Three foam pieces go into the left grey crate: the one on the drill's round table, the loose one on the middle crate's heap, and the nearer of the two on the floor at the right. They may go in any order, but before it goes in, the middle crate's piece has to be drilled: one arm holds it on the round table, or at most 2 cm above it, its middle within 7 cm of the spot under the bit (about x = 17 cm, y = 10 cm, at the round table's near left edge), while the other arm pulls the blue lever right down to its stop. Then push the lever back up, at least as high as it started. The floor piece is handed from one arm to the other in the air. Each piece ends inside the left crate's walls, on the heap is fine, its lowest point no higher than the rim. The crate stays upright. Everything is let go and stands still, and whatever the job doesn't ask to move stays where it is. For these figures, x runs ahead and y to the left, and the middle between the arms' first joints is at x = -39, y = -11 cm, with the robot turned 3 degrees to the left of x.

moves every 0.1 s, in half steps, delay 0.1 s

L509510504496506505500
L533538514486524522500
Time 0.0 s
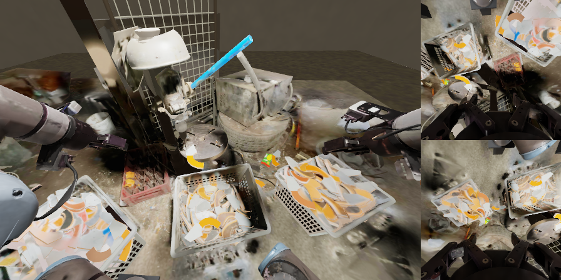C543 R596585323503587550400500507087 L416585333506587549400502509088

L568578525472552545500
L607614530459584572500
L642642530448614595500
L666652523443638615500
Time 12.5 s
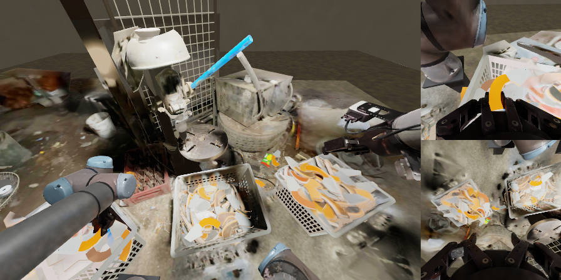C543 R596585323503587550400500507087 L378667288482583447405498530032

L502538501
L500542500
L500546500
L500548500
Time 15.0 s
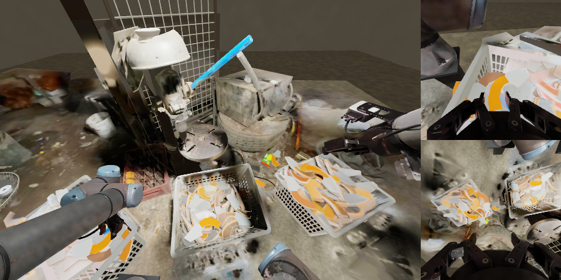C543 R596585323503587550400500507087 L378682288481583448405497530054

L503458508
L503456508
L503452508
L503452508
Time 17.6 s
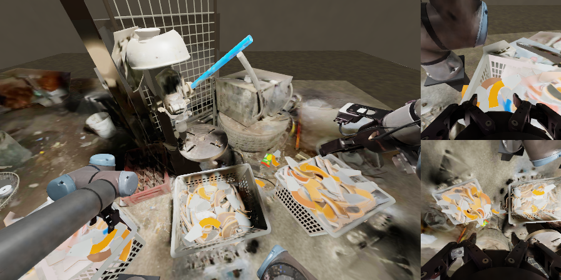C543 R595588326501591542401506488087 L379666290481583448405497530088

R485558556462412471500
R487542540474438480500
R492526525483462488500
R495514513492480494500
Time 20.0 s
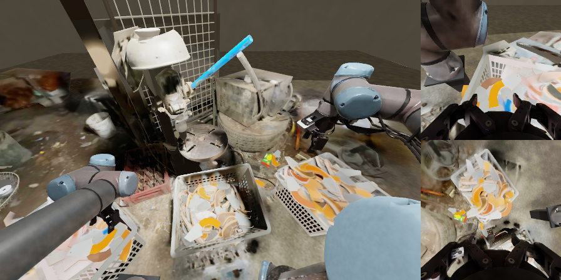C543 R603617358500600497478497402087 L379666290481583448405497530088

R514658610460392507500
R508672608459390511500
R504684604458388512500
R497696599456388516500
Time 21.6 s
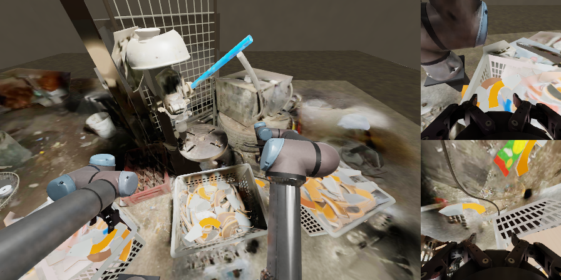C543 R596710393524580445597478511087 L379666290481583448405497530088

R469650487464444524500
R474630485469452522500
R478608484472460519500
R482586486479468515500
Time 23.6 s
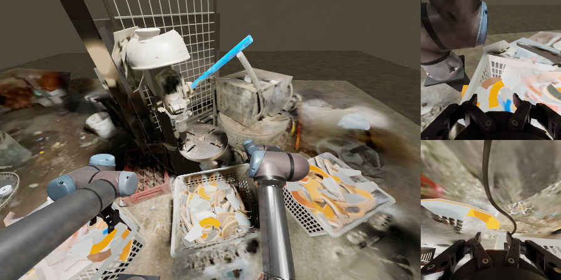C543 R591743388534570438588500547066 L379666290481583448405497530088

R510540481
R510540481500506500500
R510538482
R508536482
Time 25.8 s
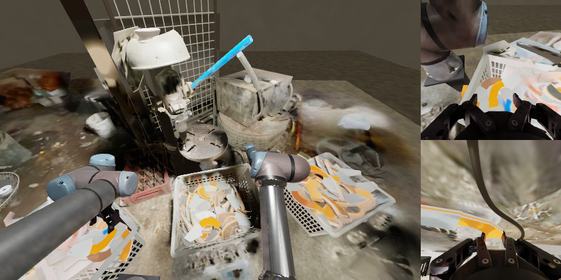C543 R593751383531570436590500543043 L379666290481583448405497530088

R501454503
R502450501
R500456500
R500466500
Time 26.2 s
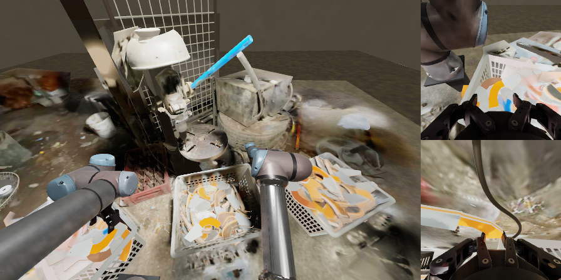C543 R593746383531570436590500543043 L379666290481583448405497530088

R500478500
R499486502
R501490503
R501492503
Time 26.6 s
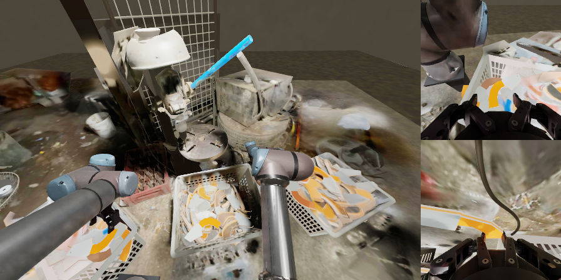C543 R593743383531570436590500543043 L379666290481583448405497530088

R500496500
R500496500
hold
hold
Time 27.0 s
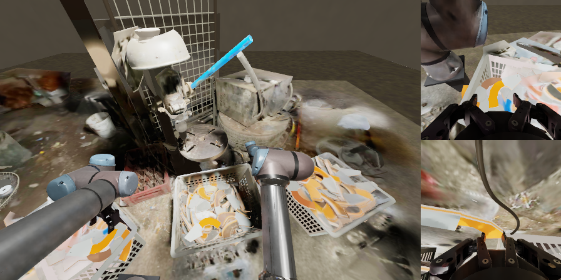C543 R593743383531570436590500543043 L379666290481583448405497530088

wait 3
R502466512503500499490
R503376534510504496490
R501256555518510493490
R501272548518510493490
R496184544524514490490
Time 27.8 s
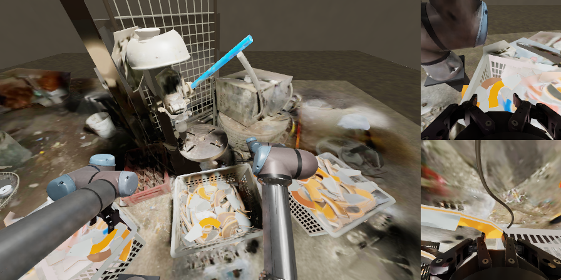C543 R594730387531572438591497542040 L379666290481583448405497530088

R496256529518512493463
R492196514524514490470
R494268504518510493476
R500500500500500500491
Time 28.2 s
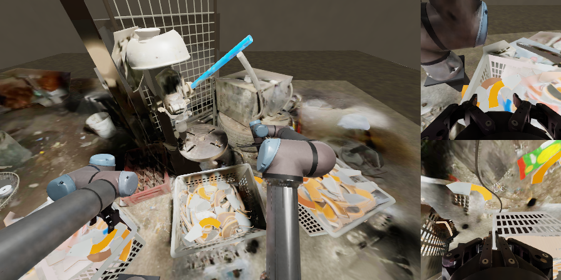C543 R594696392530577443593490536005 L379666290481583448405497530088

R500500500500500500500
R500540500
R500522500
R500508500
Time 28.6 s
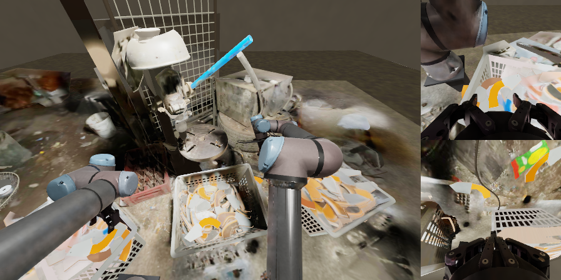C543 R594691392530577444593489535000 L379666290481583448405497530088

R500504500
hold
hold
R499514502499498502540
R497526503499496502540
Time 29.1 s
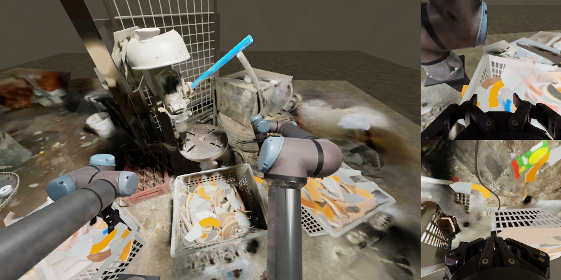C543 R594692392530577444593489536000 L379666290481583448405497530088

R496538505499496502540
R496544505499496502540
R494544504499496502540
R494546504498494504540
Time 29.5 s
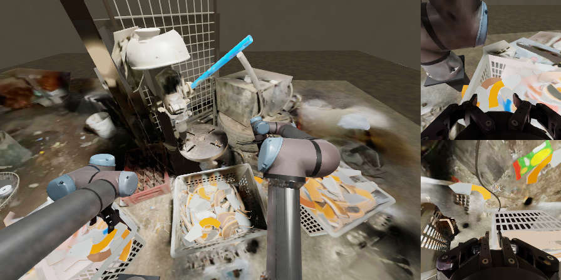C543 R593695392530577445592490537032 L379666290481583448405497530088

R494548504498494504540
R494550504498494504540
R492550503498494504540
R492552503498494504528
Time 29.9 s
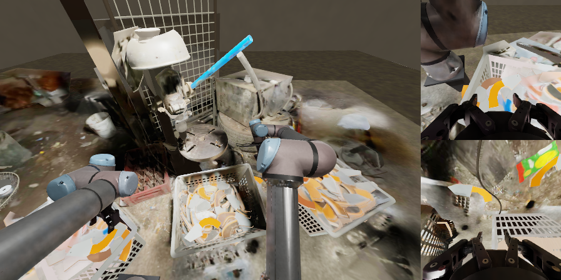C543 R593701393531578445592491539066 L379666290481583448405497530088

R492552503498494504514
R492552503498494504508
R495542502
R495542502498496504500
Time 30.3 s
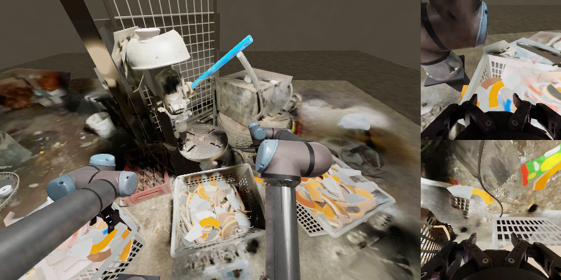C543 R592707394531578445591493541086 L379666290481583448405497530088

R494542504498494504500
R494544504500494504500
R493546506500494504500
R493548506501494503500
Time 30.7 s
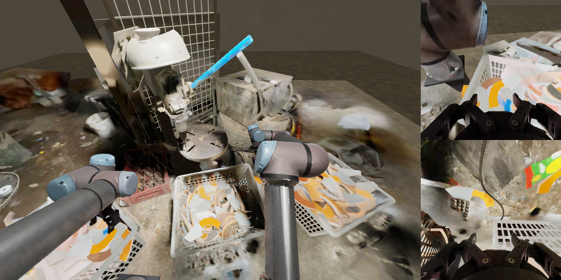C543 R592712394531578446590494543087 L379666290481583448405497530088

R492550503498494504500
R492552503498494504500
R492546503
R493544506
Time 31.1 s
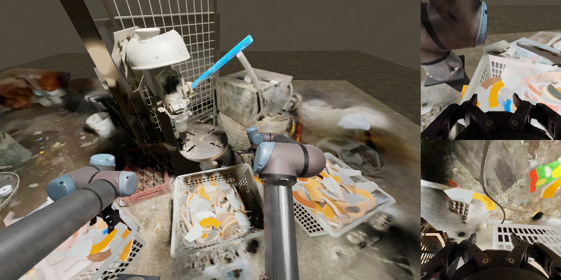C543 R591717395531578446589496545087 L379666290481583448405497530088

R493544506499494502500
R493546506499494502500
R493546506500494504500
R493544506500494504500
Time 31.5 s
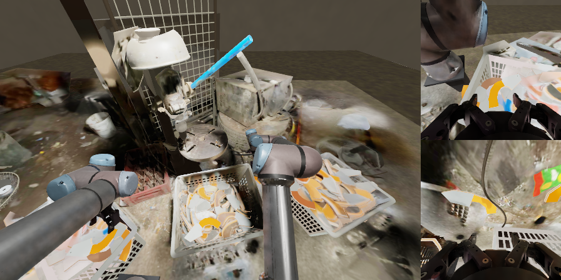C543 R591723395531579447588497547087 L379666290481583448405497530088

R494542504500494504500
R494540504
R494536504
R494534504
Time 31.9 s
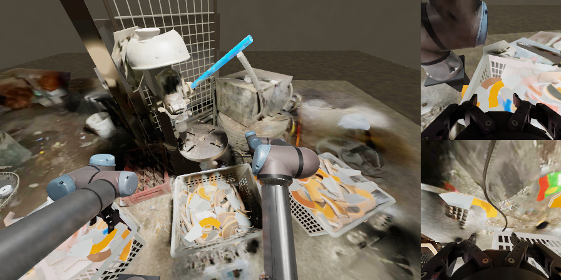C543 R590728396531579447587498549087 L379666290481583448405497530088

R495524502
R495522502499496502500
R495520502
R497520503
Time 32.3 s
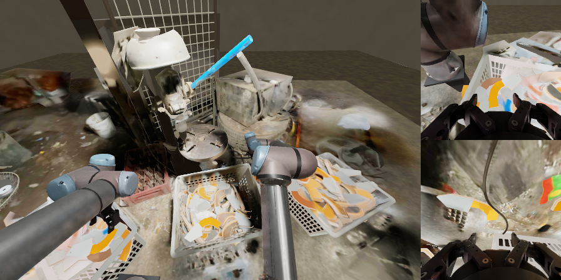C543 R590731396531579448587499550087 L379666290481583448405497530088

R497520503
R497520503
R497518503
R497516503499498502500
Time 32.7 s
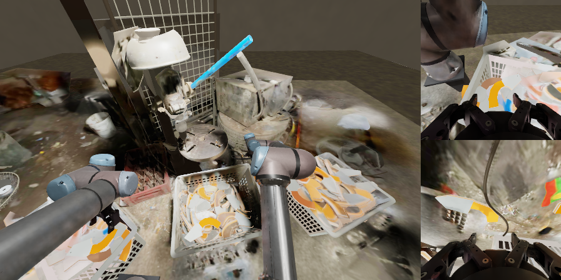C543 R590733396531579448586499550087 L379666290481583448405497530088

R497514501
R497512501
R497512501
R497512501
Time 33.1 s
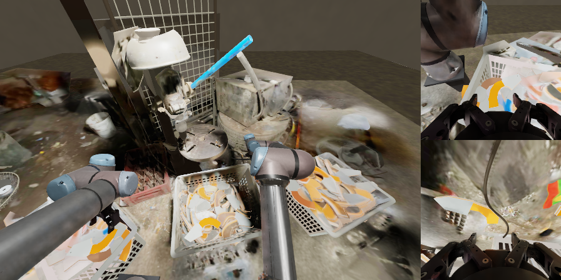C543 R590735397531579448586500551087 L379666290481583448405497530088

R497510501
R497510501
R497510501500498500500
R497510501
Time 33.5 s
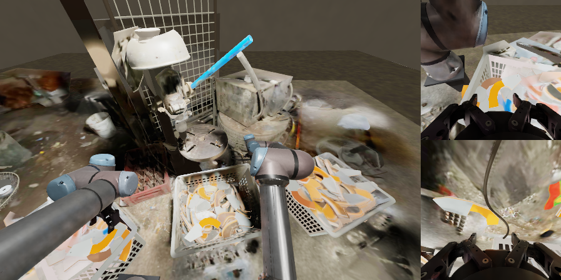C543 R590736397531579448586500551087 L379666290481583448405497530088

R496510500
R497508501
R497508501
R497508501
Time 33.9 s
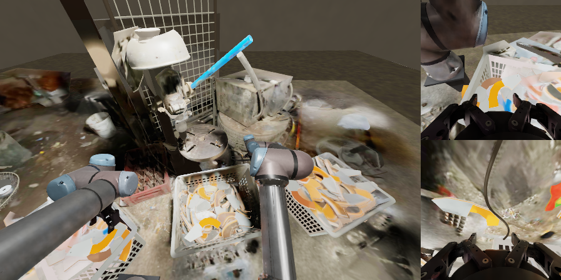C543 R589737397531579448586500552087 L379666290481583448405497530088

R497508501499498502500
R497506501
R497506501
R497504501
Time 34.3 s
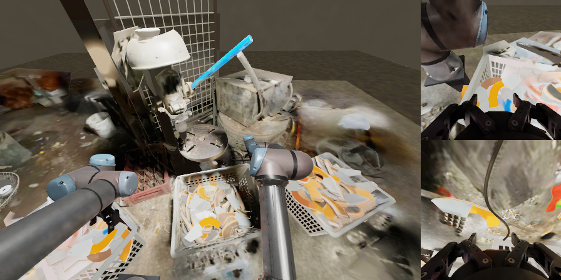C543 R589738397531579448585500552087 L379666290481583448405497530088

hold
hold
hold
R500512496500500500479
R503524493500500500479
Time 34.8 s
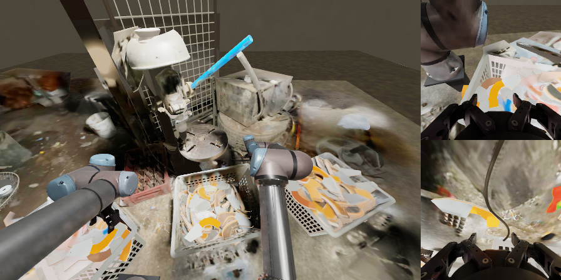C543 R589738397531579448585501552087 L379666290481583448405497530088

R503526493500500500479
R505532489
R507534488500500500489
R508536486
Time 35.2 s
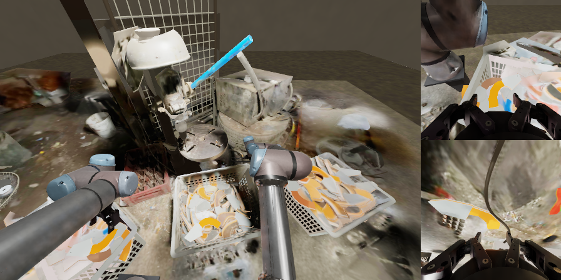C543 R589741396531580448585501552066 L379666290481583448405497530088

R510536487
R510534487
R509530489
R507522490
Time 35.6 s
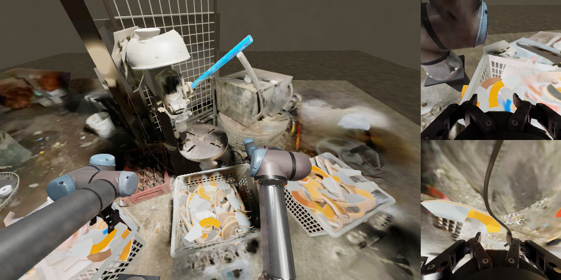C543 R590745395531580448585501553066 L379666290481583448405497530088

R506520492
R506520492
R506520492
R506520492
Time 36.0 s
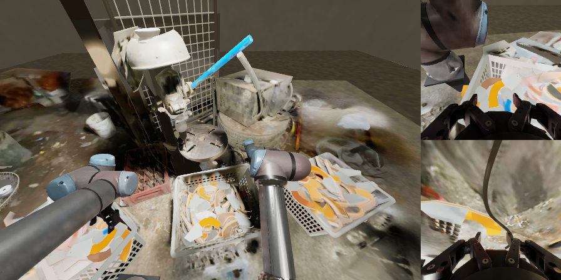C543 R590748394531580448585501553066 L379666290481583448405497530088

R506518492
R505516493
R507514494
R507512494
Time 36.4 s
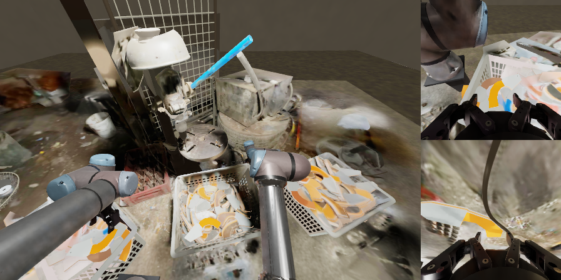C543 R591750394531580448585501553066 L379666290481583448405497530088

R505512493
R505510493
R504510495
R504510495
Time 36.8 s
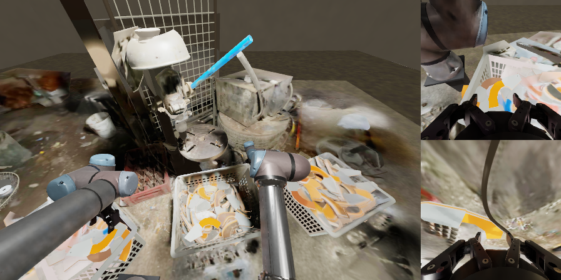C543 R591751393531580448585501553066 L379666290481583448405497530088

R504510495
R504510495
R504506495
R504506495
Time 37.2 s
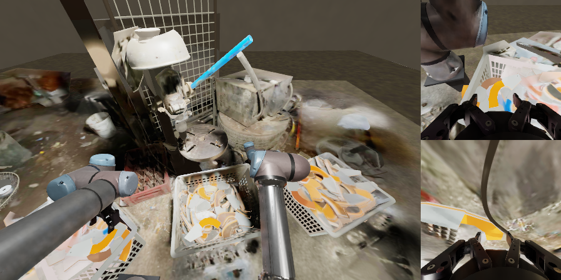C543 R591752393531580448585501553066 L379666290481583448405497530088

R504506495
R504508495
R504508495
R504508495
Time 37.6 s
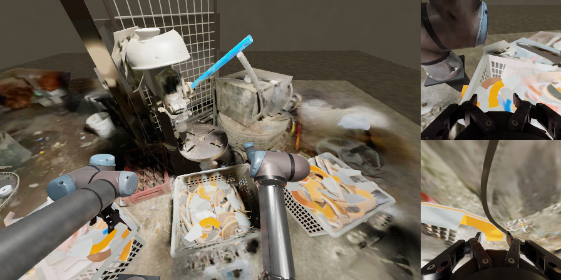C543 R591753393531580448585501553066 L379666290481583448405497530088

R504508495
R504508495
R504506495
R503504497
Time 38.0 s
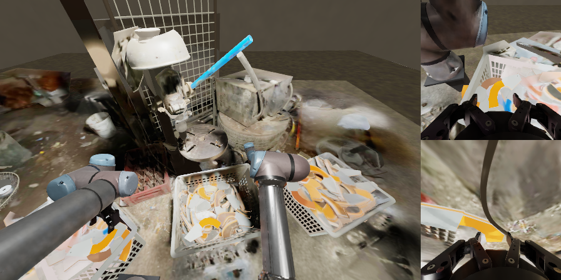C543 R591754393531580448585501553066 L379666290481583448405497530088

R503504497
R503504497
R503504497
R503504497
R504504495
R504504495
R504504495
R503504497
R503504497
R503504497
R503504497
R503504497500500500460
R504504495500500500460
R504504495500500500460
R503504497
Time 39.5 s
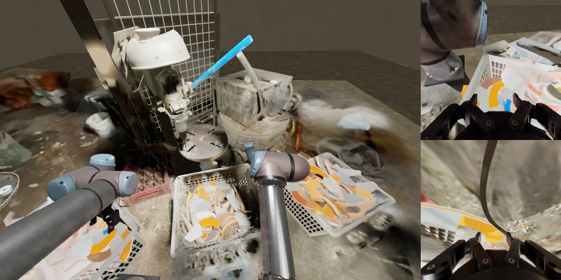C543 R592754393532580449585500553062 L379666290481583448405497530088

R499500491497500501460
R498498490497500501460
R500500500500500500460
R500500500500500500460
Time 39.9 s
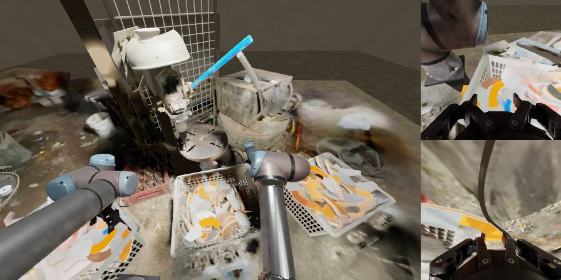C543 R592753393532580449585500553043 L379666290481583448405497530088

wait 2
R500488500
R500476500
R500464500
R500460500
R500456500
R500454500
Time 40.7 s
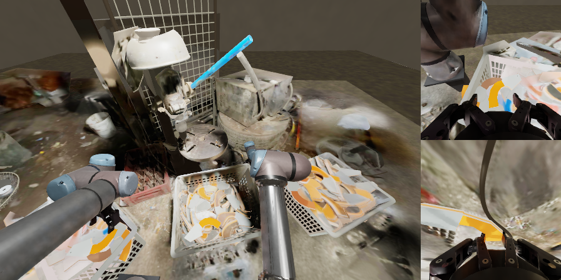C543 R592750393532580449585500553043 L379666290481583448405497530088

R500450500
R500456500
R500466500
R500478500
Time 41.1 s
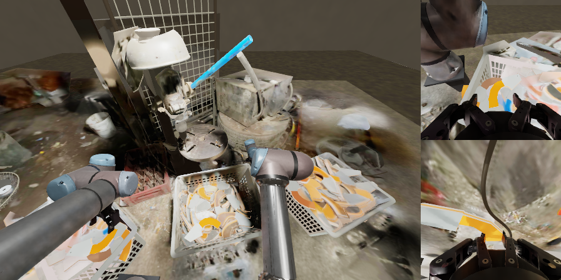C543 R592745393532580449585500553043 L379666290481583448405497530088

R500486500
R500490500
R500494500
hold
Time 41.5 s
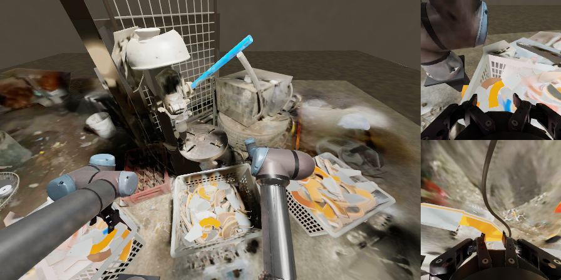C543 R592743393532580449585500553043 L379666290481583448405497530088

hold
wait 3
R500478504
R499414513504506502490
R498320521508510501490
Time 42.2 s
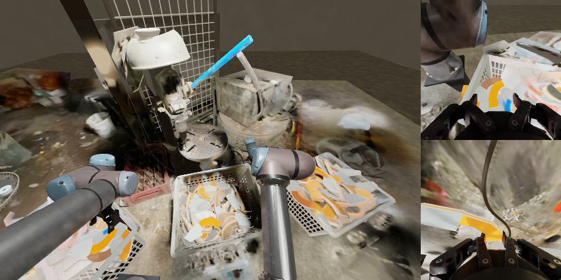C543 R592742394532580449585500553043 L379666290481583448405497530088

R493220521512516503490
R496254516510514502490
R492198499514518504490
R494274493509514504490
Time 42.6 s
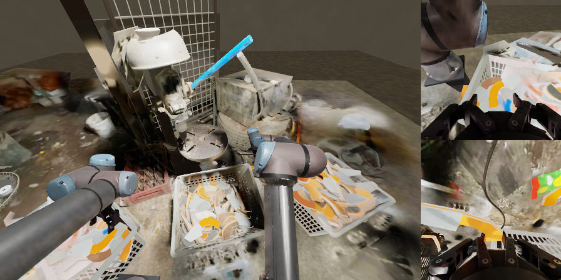C543 R591716396529582451587499549043 L379666290481583448405497530088

R489228476511516505490
R490294476509512504490
R487260460509514504490
R485260448510516502490
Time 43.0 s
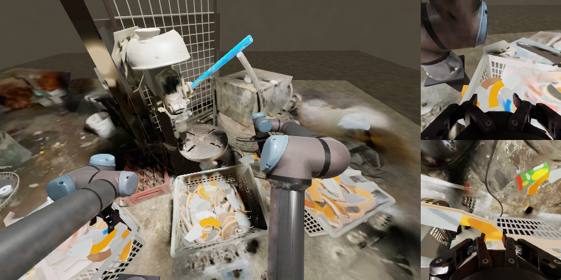C543 R590687395524585453590498543043 L379666290481583448405497530088

R486288446508514501490
R490346457506510502490
R493404471504506502490
R496450483
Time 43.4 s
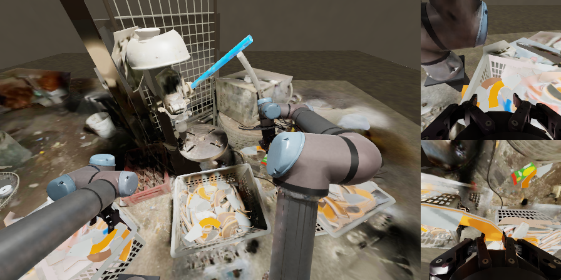C543 R588662389521586455592497538043 L379666290481583448405497530088

R499476491
R502490496
R501496498
hold
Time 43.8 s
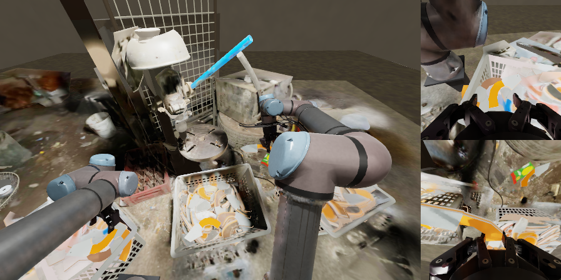C543 R588657388521587455593498538043 L379666290481583448405497530088

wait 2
R476492479497502501490
R411472423492504503490
R328446338484506506490
R338450349486504507490
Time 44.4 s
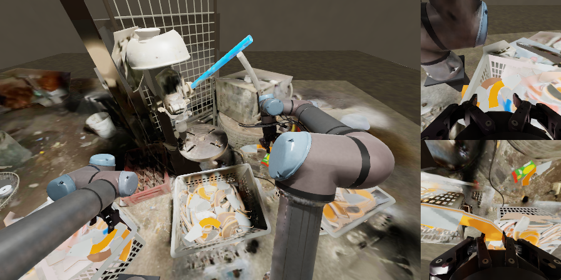C543 R584656385519586454593499537043 L379666290481583448405497530088

R291434276480506507490
R343450322483504504490
R321442267477506503490
R369458318482504501490
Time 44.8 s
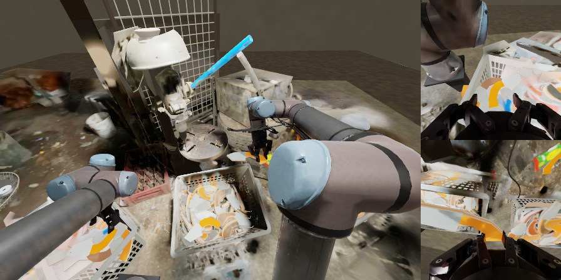C543 R562649362516583447594504534043 L379666290481583448405497530088

R364456288480504500490
R389464311482504501490
R418474356487504501490
R447484406491502501490
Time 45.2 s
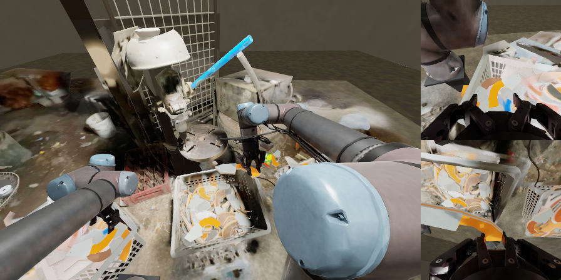C543 R546643338514579440595507532043 L379666290481583448405497530088

R470492448
R485496474
R492498488
R496500494
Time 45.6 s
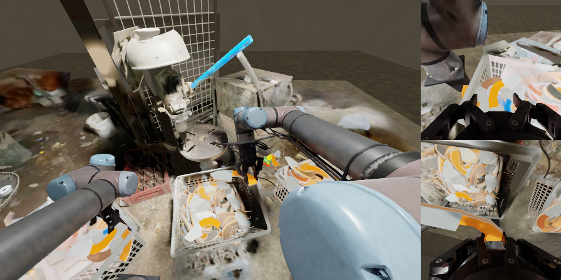C543 R541642330514577438595508531043 L379666290481583448405497530088

hold
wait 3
L517500522505506493500
L571496583518520477500
L659486668535544454500
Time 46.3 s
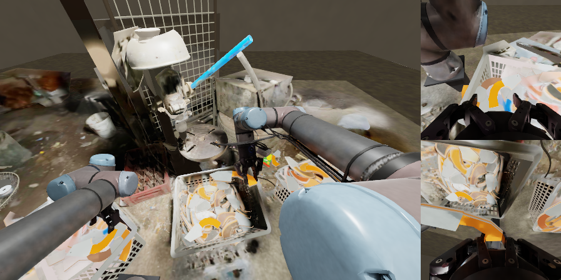C543 R541642329514577438595508531043 L380666291481583448405497530088

L650486657533542458500
L746462713547566435500
L700466663537554448500
L805430697550580428500
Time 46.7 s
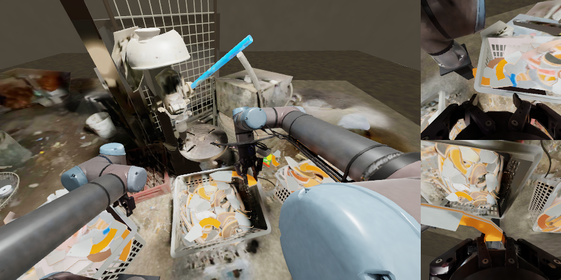C543 R541642329514577438595508531043 L398665310489593464412509548088

L746440646540564443500
L690450605529550458500
L777412609538572440500
L721426579531556452500
